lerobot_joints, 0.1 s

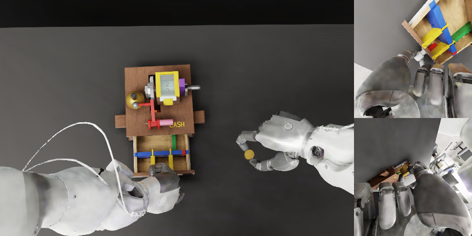R joints 123 -48 -72 103 -73 -26 16, 365 -179 139, -16 39 -91, -94 -35 2, 20, tips -47 -78 193, -44 -105 193, -23 -75 100, -5 -78 94, 15 -85 83. L joints 108 -6 -70 98 -137 -19 -22, 326 21 31, 39 -3 -92, -4 -100 2, 17, tips -40 84 193, -39 109 193, -17 77 102, 2 78 96, 21 80 84. Camera 260 -6 1026, 23 -3 -97, -11 -99 0
{"right_j1.pos": 123.2, "right_j2.pos": -48.3, "right_j3.pos": -72.3, "right_j4.pos": 103.0, "right_j5.pos": -72.7, "right_j6.pos": -26.0, "right_j7.pos": 16.5, "right_grip.pos": 21, "right_thumb_x.pos": -47.3, "right_thumb_y.pos": -77.9, "right_thumb_z.pos": 193.4, "right_index_x.pos": -43.7, "right_index_y.pos": -104.8, "right_index_z.pos": 192.8, "right_middle_x.pos": -23.3, "right_middle_y.pos": -75.0, "right_middle_z.pos": 99.7, "right_ring_x.pos": -4.6, "right_ring_y.pos": -78.2, "right_ring_z.pos": 94.3, "right_little_x.pos": 15.0, "right_little_y.pos": -85.1, "right_little_z.pos": 83.4, "left_j1.pos": 108.1, "left_j2.pos": -5.9, "left_j3.pos": -70.2, "left_j4.pos": 98.2, "left_j5.pos": -137.1, "left_j6.pos": -19.0, "left_j7.pos": -21.9, "left_grip.pos": 18, "left_thumb_x.pos": -39.7, "left_thumb_y.pos": 83.8, "left_thumb_z.pos": 193.1, "left_index_x.pos": -38.9, "left_index_y.pos": 109.4, "left_index_z.pos": 193.0, "left_middle_x.pos": -17.0, "left_middle_y.pos": 76.7, "left_middle_z.pos": 102.1, "left_ring_x.pos": 1.9, "left_ring_y.pos": 78.5, "left_ring_z.pos": 95.6, "left_little_x.pos": 21.5, "left_little_y.pos": 80.2, "left_little_z.pos": 84.4}

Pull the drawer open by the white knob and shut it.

{"right_j1.pos": 110.7, "right_j2.pos": -37.9, "right_j3.pos": -60.5, "right_j4.pos": 92.0, "right_j5.pos": -74.0, "right_j6.pos": -22.0, "right_j7.pos": 20.5, "right_grip.pos": 0, "right_thumb_x.pos": -47.3, "right_thumb_y.pos": -77.8, "right_thumb_z.pos": 193.5, "right_index_x.pos": -43.7, "right_index_y.pos": -104.8, "right_index_z.pos": 192.7, "right_middle_x.pos": -23.3, "right_middle_y.pos": -75.0, "right_middle_z.pos": 99.7, "right_ring_x.pos": -4.6, "right_ring_y.pos": -78.2, "right_ring_z.pos": 94.3, "right_little_x.pos": 15.0, "right_little_y.pos": -85.1, "right_little_z.pos": 83.4, "left_j1.pos": 108.1, "left_j2.pos": -5.9, "left_j3.pos": -70.2, "left_j4.pos": 98.2, "left_j5.pos": -137.1, "left_j6.pos": -19.0, "left_j7.pos": -21.9, "left_grip.pos": 0, "left_thumb_x.pos": -39.7, "left_thumb_y.pos": 83.8, "left_thumb_z.pos": 193.1, "left_index_x.pos": -38.9, "left_index_y.pos": 109.4, "left_index_z.pos": 192.9, "left_middle_x.pos": -16.9, "left_middle_y.pos": 76.5, "left_middle_z.pos": 102.2, "left_ring_x.pos": 1.9, "left_ring_y.pos": 78.5, "left_ring_z.pos": 95.6, "left_little_x.pos": 21.4, "left_little_y.pos": 80.2, "left_little_z.pos": 84.3}
